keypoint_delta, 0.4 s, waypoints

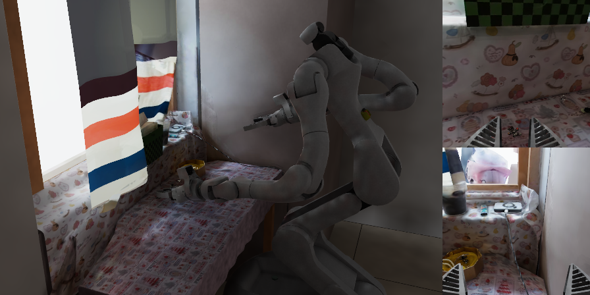R 135 630 2032, -85 37 38, 40 -1 91, 119. L -234 809 1693, -70 35 63, 67 0 74, 32. Camera 847, 0 34 94, 100 0 0

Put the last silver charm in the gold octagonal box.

L485521511503495505496494499
